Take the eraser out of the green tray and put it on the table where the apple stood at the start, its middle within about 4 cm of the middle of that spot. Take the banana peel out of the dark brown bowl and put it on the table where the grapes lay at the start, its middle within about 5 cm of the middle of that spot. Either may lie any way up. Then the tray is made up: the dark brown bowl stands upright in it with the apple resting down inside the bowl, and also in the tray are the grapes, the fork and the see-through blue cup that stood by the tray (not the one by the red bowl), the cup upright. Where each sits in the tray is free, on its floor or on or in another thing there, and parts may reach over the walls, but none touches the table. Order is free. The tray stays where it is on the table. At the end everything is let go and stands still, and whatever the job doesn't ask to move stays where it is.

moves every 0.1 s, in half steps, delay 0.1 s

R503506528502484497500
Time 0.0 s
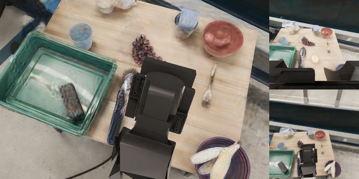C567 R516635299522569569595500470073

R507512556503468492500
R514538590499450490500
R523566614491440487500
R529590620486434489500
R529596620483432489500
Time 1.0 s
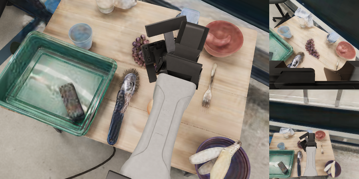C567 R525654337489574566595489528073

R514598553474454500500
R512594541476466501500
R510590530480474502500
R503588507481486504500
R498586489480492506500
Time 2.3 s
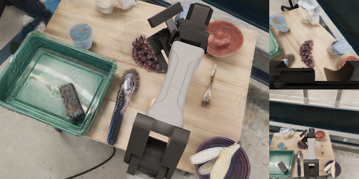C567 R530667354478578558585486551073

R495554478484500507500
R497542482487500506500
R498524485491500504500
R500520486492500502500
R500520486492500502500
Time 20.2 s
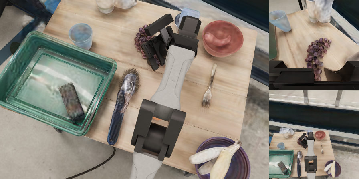C567 R521689364456572554578500563074

R503480502
R503480502
R503480502
R503480502
R503480502
R503480502
R503494499500500500487
R501508498497500501487
R502530485490502501460
R501558472483502501460
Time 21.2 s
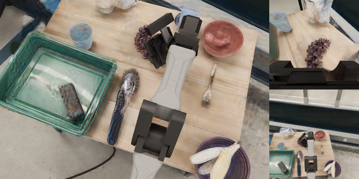C567 R521688364456572555578500563055

R499564471481502500460
R501562472483502501460
R501562472483502501460
R501562472483502501460
R501562472483504501490
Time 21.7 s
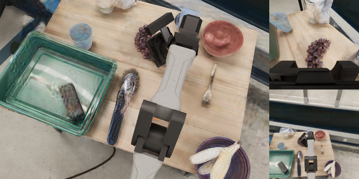C567 R521687364456571555578499563043

R501562472483504501490
R501560472483504501490
R500560474481504500490
R500560474481504500490
R501560472481504500490
R503492492499502497490
R506424513518500495490
R508380517525504490490
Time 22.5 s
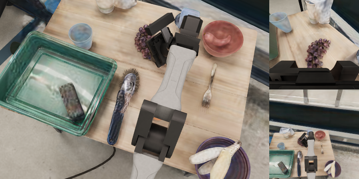C567 R521687364456571555578499563043

R511334524535506486490
R501290532546516484490
R489262543554526482490
R450288530550540489490
R414324524545550496490
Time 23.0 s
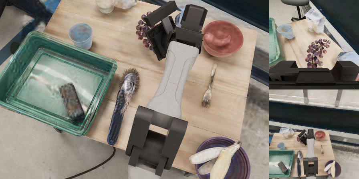C567 R521667363464566565582489557042

R369392502531558508490
R348436494521562516490
R347464484516566520490
R354472476513570520490
R362466472514572519490
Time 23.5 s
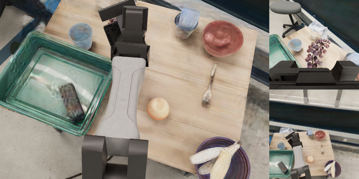C567 R491660356481565574594490533042

R363458473517574518490
R363468470515574517490
R360486466511572516490
R363494459509572515490
R366504451503572514490
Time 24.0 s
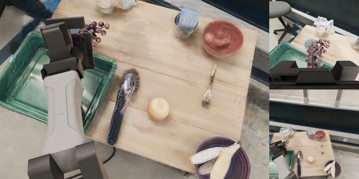C567 R461663348500567575600495504042

R366510453502570511490
R366518451501568510490
R366520458502558511490
R367520468504550512490
R404546487506532509490
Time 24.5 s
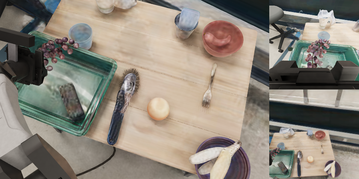C567 R424665337519568571596503471042

R442572501505520503490
R489584498499512494490
R511580505496510491490
R511560505498508492490
R510548506500506493490
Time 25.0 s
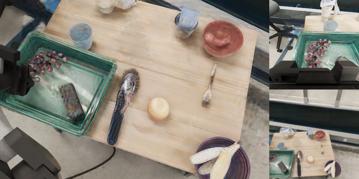C567 R414677335524570567594502465042

R510544506500506496490
R508544505500506496490
R508544503499506494490
R506546502498504496490
R512566484488502493490
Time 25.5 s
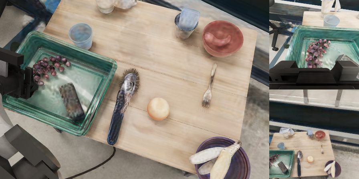C567 R415684334526571565594498465042

R518582468480502490490
R518578471480502490490
R518576471482502491490
R518572471482500491490
R518572471482500491490
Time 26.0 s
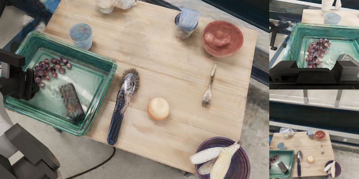C567 R415686334527572564593496465042

R518572471482500491490
R518572471482500491490
R518572471482500491490
R518572471482500491490
R504520486494500498514
R489466498506498506505
R492464497504498505519
R492460497504500505514
R494448494504500505509
R494432494504500505500
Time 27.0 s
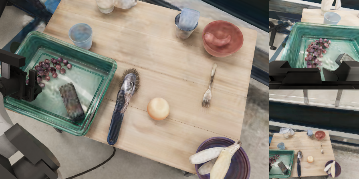C567 R415687333528573563593495465062

R500388500512500510500
R506346506521502516500
R540336500529506518500
R575344493533512519500
R619388473529514511500
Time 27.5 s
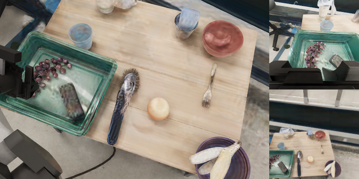C567 R420673330527571565593498464061

R634424471527516505500
R642448459522514502500
R639450455523514501500
R639444455523512501500
R638440457525512502500
